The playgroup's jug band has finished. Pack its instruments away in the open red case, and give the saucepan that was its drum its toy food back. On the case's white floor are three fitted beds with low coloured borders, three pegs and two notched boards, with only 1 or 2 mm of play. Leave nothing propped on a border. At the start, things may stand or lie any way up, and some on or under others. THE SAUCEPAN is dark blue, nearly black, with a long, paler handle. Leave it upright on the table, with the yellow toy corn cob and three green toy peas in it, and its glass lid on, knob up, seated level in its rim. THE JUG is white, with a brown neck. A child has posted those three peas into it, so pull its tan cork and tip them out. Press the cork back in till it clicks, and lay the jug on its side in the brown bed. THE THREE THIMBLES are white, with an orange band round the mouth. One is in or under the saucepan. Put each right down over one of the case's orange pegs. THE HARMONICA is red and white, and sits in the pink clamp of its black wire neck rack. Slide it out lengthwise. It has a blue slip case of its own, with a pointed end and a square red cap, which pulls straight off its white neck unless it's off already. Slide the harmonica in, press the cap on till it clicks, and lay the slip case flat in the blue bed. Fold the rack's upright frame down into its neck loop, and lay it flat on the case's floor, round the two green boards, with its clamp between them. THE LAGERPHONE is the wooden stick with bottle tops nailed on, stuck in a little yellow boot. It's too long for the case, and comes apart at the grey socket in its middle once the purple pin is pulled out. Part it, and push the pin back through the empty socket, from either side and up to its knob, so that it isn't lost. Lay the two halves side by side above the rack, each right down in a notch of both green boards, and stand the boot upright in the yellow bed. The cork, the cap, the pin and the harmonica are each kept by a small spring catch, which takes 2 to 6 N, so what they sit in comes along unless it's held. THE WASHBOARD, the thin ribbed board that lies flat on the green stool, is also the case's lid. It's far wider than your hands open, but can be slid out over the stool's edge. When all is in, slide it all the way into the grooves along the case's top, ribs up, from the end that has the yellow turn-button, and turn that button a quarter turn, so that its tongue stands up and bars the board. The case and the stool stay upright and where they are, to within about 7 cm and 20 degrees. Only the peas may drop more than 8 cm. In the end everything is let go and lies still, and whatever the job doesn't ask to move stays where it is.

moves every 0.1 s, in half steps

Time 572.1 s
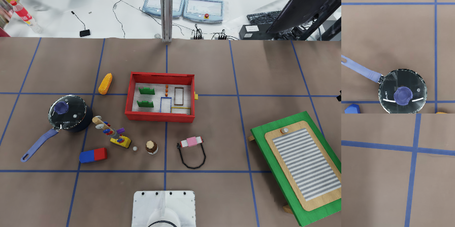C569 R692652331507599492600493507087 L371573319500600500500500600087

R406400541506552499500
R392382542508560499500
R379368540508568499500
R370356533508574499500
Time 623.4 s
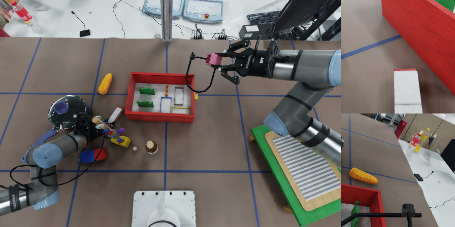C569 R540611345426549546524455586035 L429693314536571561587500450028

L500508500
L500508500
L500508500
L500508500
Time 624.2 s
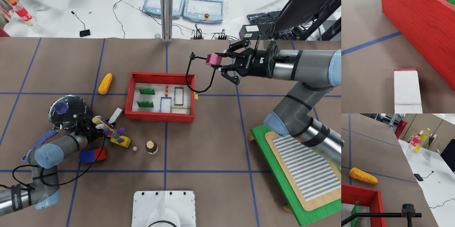C569 R540611345426549546524455586035 L429695314536571561587500450028

L500502500
hold
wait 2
L498500498500500500514
L498500498500500500513
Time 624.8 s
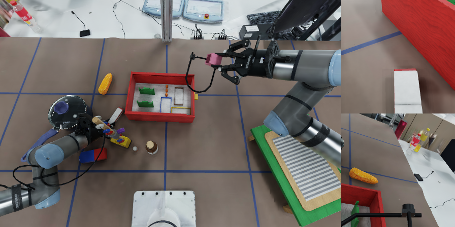C569 R540611345426549546524455586035 L429695314536571561587499450028

L498500498500502500513
L498498498500500500513
L494490491500500502513
L489482484
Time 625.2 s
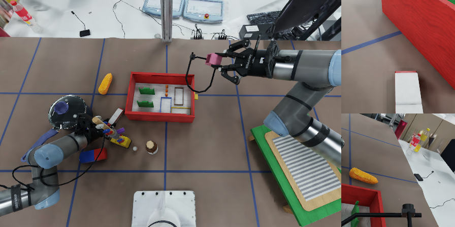C569 R540611345426549546524455586035 L429695314536571561587500450041

L488474478
L485468474
L485466472
L483464471
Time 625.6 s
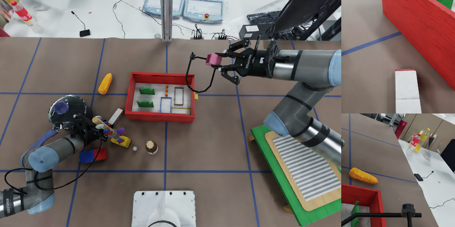C569 R540611345426549546524455586035 L427692311535571561587500450041

L483464471
L485468474
L491478481
L494486489
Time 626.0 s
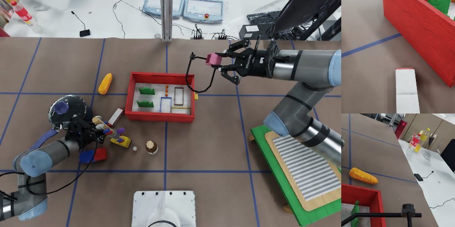C569 R540611345426549546524455586035 L425688308535571561587500450041

L499492494
L500494498
hold
hold
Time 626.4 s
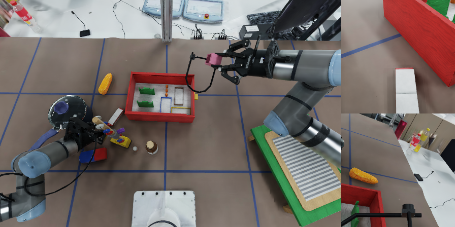C569 R540611345426549546524455586035 L425688307535571561587500450041

hold
hold
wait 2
R530576476480506489490
R606734412433520467490
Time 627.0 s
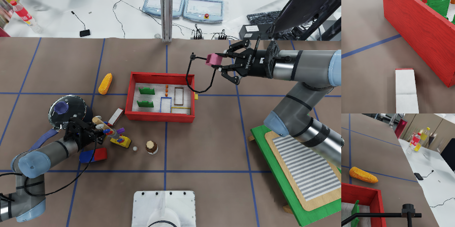C569 R541614344427551545524457587035 L425687307535571561587500450041

R604732412435518467490
R590698421444516471490
R648764362419526458490
R622706385437520467490
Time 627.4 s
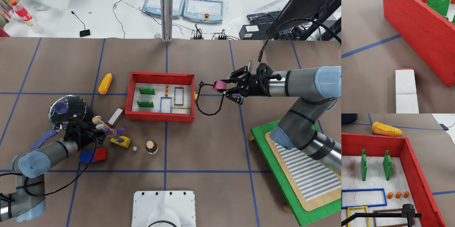C569 R554642333439571534527479594035 L425687307535571561587500450041

R599662403448518473490
R609658393448518471490
R579608421462514480490
R559578441473510485490
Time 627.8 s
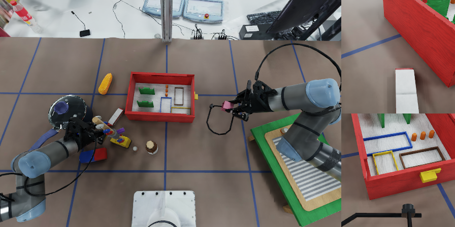C569 R566659323449583523532494595035 L425687307535571561587500450041

R536548461482506491490
R519526478491502495490
R508514488
R503508493
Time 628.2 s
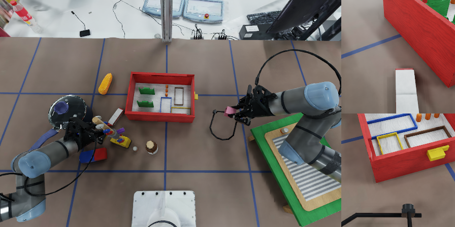C569 R570665318453586518534499594035 L425687307535571561587500450041

R501504496
hold
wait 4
R498510500
R498520500500500502490
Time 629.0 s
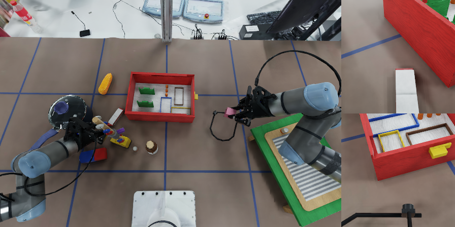C569 R570666318453586517534500594035 L425687307535571561587500450041

R498530500
R498534500501500504490
R498534500
R498534500
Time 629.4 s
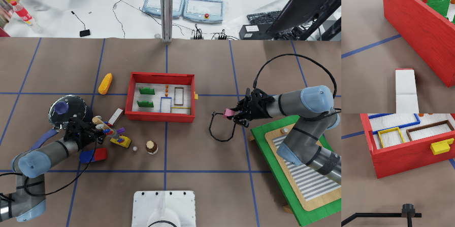C569 R570669318452586517534500594035 L425687307535571561587500450041

R498530500
R500528500
R500526502502502502490
R500524502
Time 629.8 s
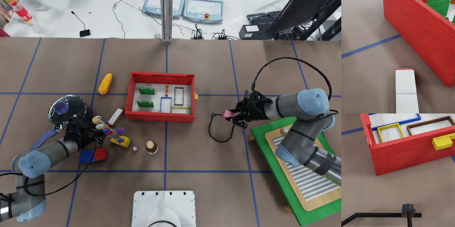C569 R570673318451586518534500594035 L425687307535571561587500450041

R498522502
R498520500
R498514500
R498512500
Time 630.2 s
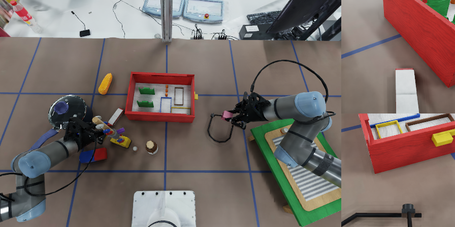C569 R570675318451585518535500594035 L425687307535571561587500450041

R500512500
R500512500
R500510500
R498510500
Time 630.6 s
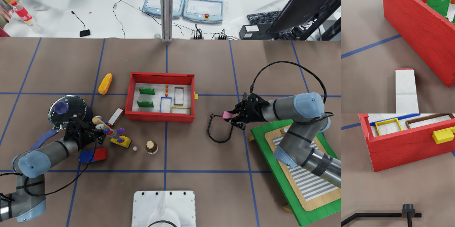C569 R570677318451585519535499594035 L425687307535571561587500450041

R498510500
R498508500
R498508502
R498508502
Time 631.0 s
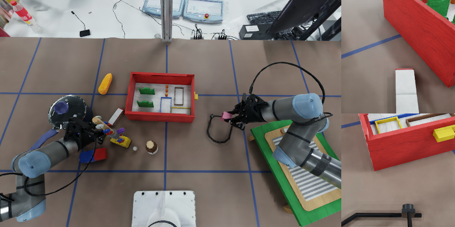C569 R570678318451585519535499594035 L425687307535571561587500450041

R500506502
R500506500
R500506500
R498508500
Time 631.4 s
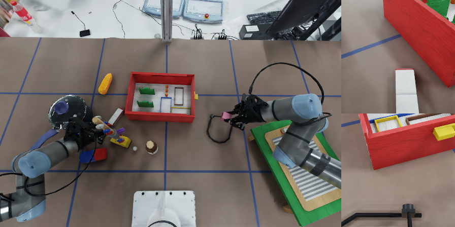C569 R570679318451585519535499594035 L425687307535571561587500450041

R498508500
R498508500
R498508500
R498506500
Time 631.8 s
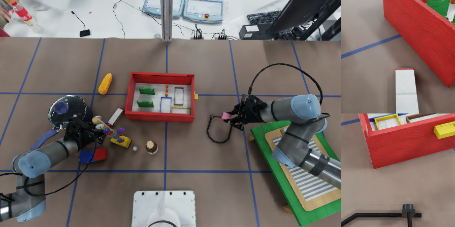C569 R570680318451585519535499594035 L425687307535571561587500450041

hold
hold
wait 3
R499500496511500496490
R496500491523498492490
